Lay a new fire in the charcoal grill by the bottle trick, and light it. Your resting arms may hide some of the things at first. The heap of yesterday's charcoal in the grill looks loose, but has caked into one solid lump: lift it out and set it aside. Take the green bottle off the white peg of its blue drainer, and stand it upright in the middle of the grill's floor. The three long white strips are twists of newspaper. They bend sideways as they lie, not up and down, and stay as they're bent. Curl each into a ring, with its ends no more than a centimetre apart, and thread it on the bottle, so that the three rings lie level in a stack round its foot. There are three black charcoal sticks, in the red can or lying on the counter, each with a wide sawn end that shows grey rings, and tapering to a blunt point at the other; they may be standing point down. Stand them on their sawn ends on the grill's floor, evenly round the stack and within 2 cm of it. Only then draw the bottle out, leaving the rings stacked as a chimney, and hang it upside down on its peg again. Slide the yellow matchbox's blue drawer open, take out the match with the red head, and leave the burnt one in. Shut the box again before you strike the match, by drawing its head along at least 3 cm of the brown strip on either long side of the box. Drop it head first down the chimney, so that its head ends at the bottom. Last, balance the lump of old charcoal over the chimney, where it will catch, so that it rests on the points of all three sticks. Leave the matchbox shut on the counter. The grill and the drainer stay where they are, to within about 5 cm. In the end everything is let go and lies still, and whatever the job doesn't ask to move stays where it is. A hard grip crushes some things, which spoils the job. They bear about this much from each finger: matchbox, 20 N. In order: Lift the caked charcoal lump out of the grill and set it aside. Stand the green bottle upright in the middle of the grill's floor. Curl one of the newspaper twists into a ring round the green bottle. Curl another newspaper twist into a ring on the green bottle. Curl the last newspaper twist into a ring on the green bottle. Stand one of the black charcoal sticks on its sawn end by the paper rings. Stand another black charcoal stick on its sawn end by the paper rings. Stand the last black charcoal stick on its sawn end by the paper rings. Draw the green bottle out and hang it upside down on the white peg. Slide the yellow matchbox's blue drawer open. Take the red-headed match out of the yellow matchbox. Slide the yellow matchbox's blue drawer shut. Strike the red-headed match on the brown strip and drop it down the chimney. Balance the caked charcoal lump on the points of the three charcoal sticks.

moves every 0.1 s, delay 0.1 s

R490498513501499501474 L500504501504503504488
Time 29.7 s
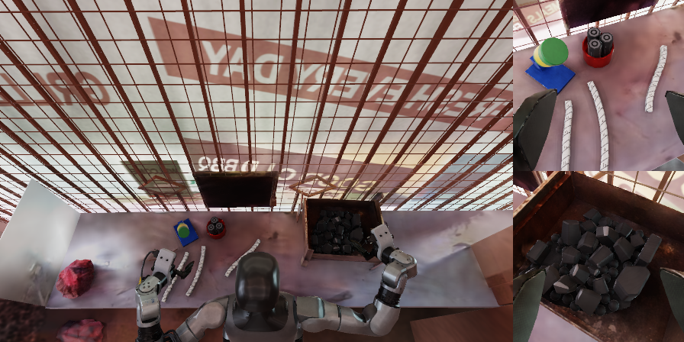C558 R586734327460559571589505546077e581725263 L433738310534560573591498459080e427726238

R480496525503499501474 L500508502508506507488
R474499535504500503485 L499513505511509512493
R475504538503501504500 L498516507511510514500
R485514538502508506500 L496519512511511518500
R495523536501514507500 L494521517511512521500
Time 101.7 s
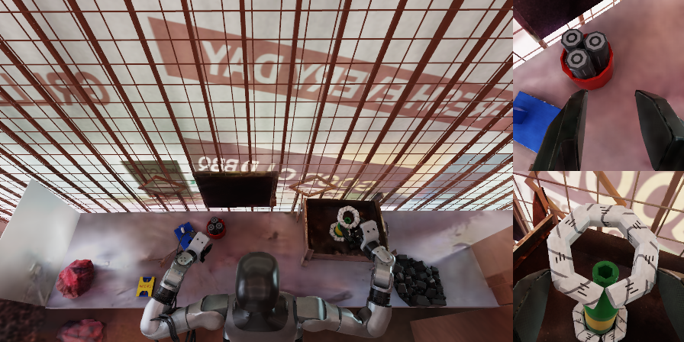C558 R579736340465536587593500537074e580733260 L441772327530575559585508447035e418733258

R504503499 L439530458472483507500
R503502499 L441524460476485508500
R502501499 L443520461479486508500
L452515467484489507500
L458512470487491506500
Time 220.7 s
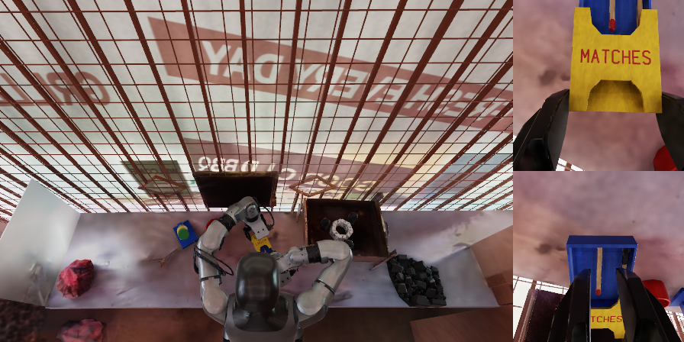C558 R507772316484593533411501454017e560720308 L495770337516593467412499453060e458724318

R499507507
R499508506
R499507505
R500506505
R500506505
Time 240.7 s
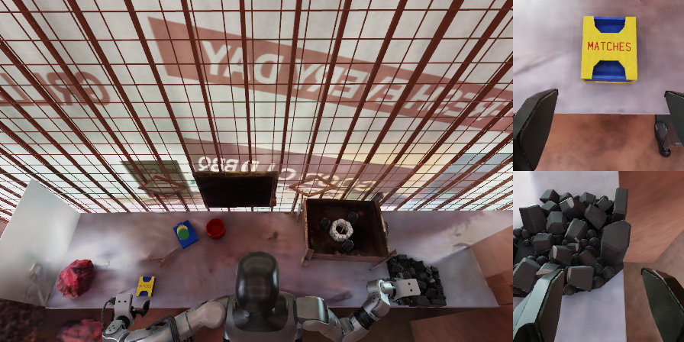C558 R634773286580559501498504400055e567757257 L383784282501575567600500498081e421725248

R518519491498511503500
R516516493498510503500
R516516494498509502500
R511509495498506501500
R505505495498503500500
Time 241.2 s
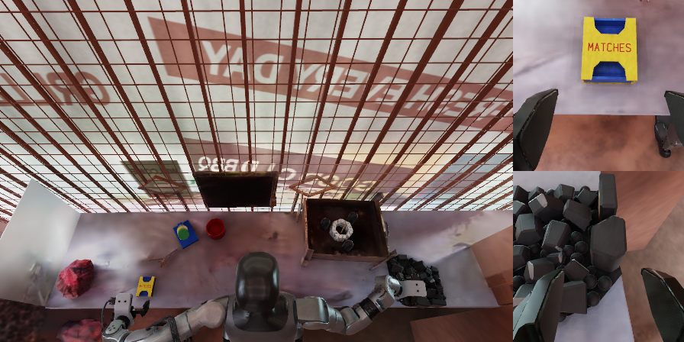C558 R639779285577563491486502401055e569755262 L383784282501575567600500498081e421725248

R502500497
R502498499
R501499499
R501498499
R501498499
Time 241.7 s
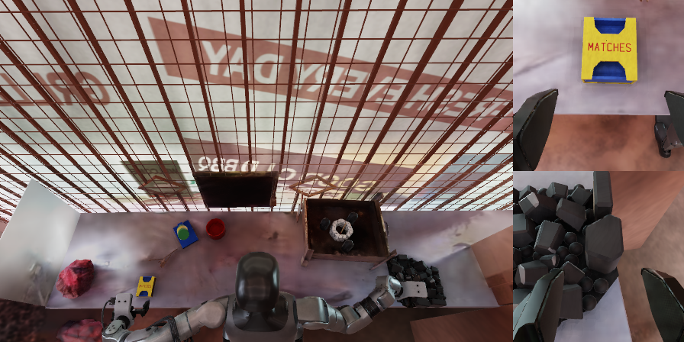C558 R640780284577562490485502401055e570755263 L383784282501575567600500498081e421725248

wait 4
R506505498
R512510497
R516514495
R516516494
R510511495
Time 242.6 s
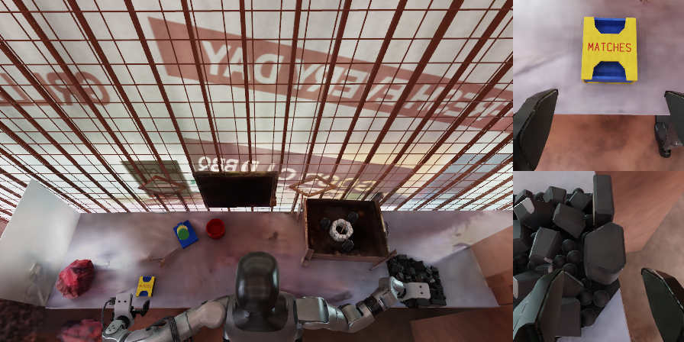C558 R645783283578562490486502401055e572753264 L383784282501575567600500498081e421725248

R509509496500502500500
R509510498
R510510497
R506508496
R504507496
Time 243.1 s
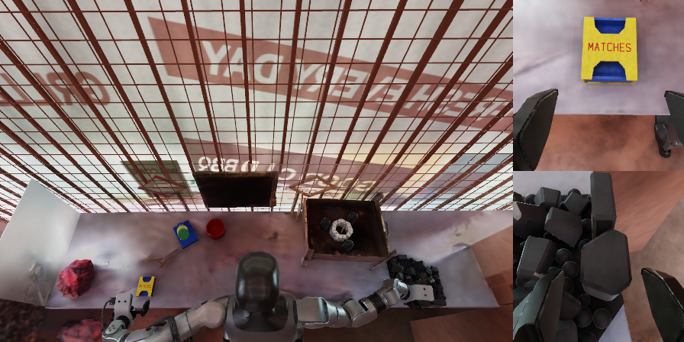C558 R649787282577563489484502401055e574750267 L383784282501575567600500498081e421725248

R505505498
R506505498
R507505498
R507506497
R504506496
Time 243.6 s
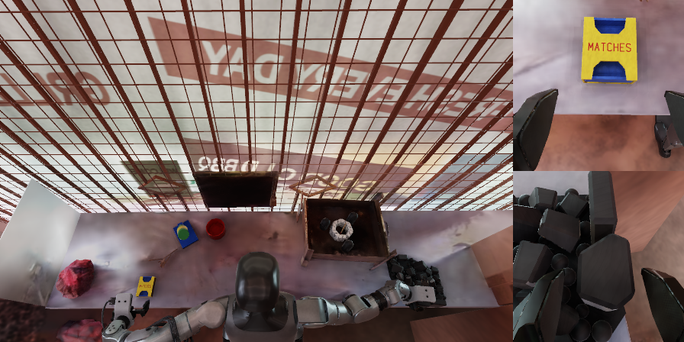C558 R651789282577563489484503401055e575747270 L383784282501575567600500498081e421725248

R502503497498500500460
R500502498498500500460
R501500500499500500460
R501499499499500500462
R500500499499500500462
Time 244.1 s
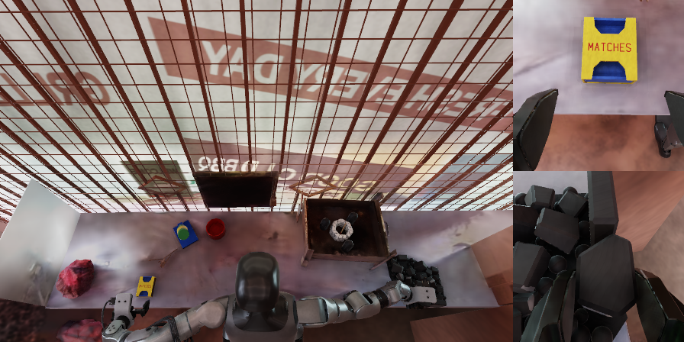C558 R652790282577563489484503401038e576745272 L383784282501575567600500498081e421725248

R500500499499500500462
hold
hold
hold
hold
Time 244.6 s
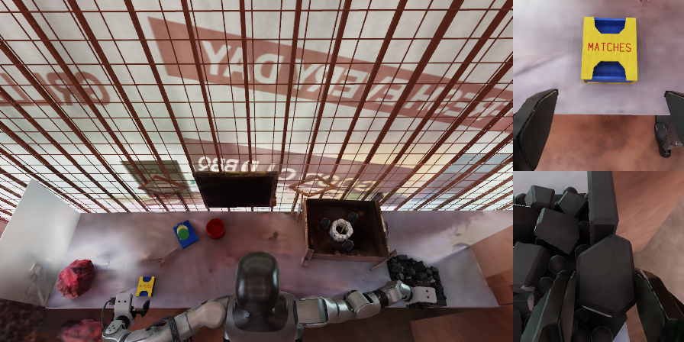C558 R652790282577563489484502401038e576745271 L383784282501575567600500498081e421725248

R500480500
R500460500
R508443509504497495490
R518435526510493489490
R525430532512490484490
R523434533511489485490
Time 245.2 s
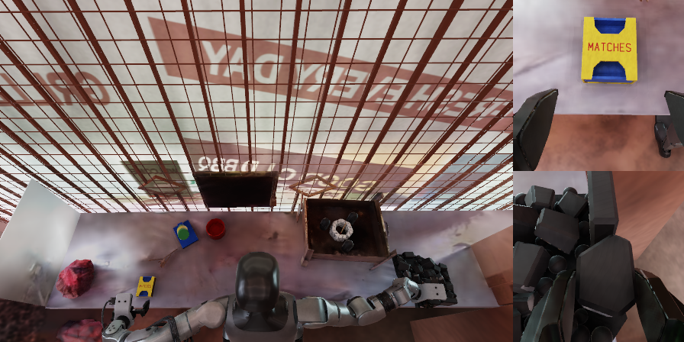C558 R656768284583556493490503401038e578741268 L383784282501575567600500498081e421725248

R518434540513485485490
R513437542513484487490
R505438544512481487490
R499439549512479488490
R490443550511477490490
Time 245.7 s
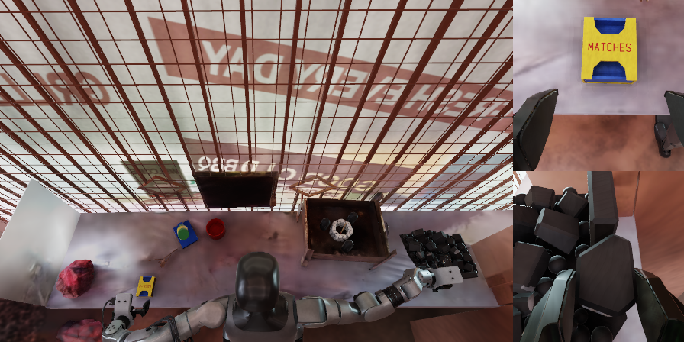C558 R659745300589541521516515402038e580732270 L383784282501575567600500498081e421725248

R486441552511476490490
R478448552509475492490
R474452551508475493490
R470460546506476495490
R470463542506477495490
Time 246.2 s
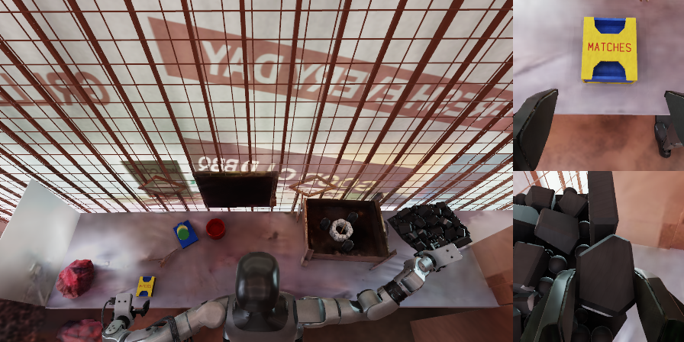C558 R650729319579533551548518414038e581727270 L383784282501575567600500498081e421725248

R473471534505481496490
R471474532504481497490
R467475532503480497490
R469477529503481497490
R466480527502481498490
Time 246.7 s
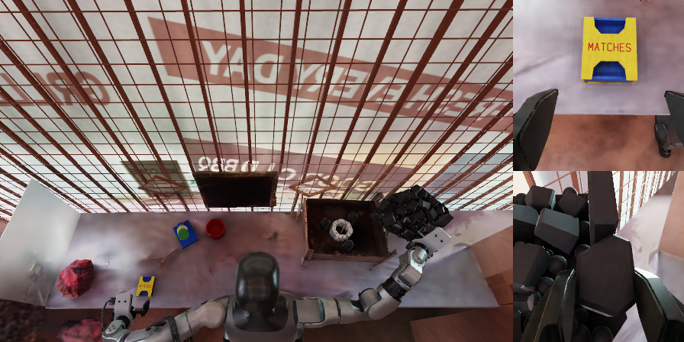C558 R639723330565533568568514428038e581724270 L383784282501575567600500498081e421725248

R464483526501481499490
R466484523502483499490
R465488521501482499490
R461490520499481499490
R466490517500483500490
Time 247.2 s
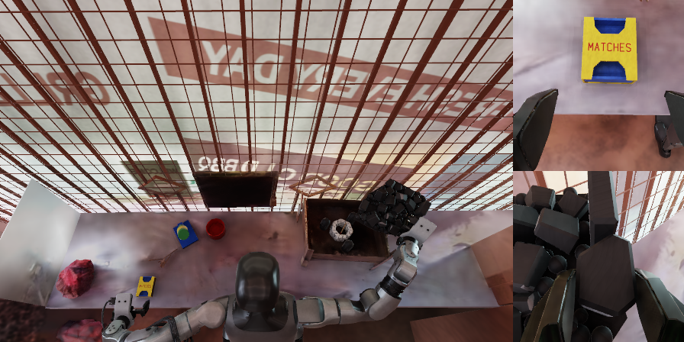C558 R627724336550538578582508444038e581723270 L383784282501575567600500498081e421725248

R464492516499483500490
R462497514497482501490
R466497512498484501490
R466498509497484502490
R464502507495484502490
